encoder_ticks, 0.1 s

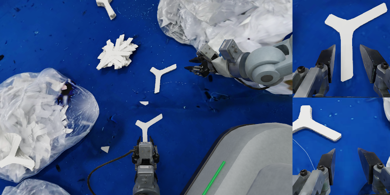R joints -78 28 -20 99 65 5 28, 288 -335 57, 60 2 -80, 3 -100 0, 34. L joints 52 -50 51 -91 -34 11 -17, 258 -1 25, 41 -52 -75, -79 -62 0, 35. Camera 250 -1 758, 13 -17 -98, -81 -59 0
1155,2367,1825,3171,2784,2108,2371,34,2639,1477,2632,1014,1660,2174,1860,35

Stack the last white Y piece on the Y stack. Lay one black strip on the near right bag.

1123,2393,1843,3197,2829,2142,2456,34,2639,1477,2632,1014,1660,2174,1860,35
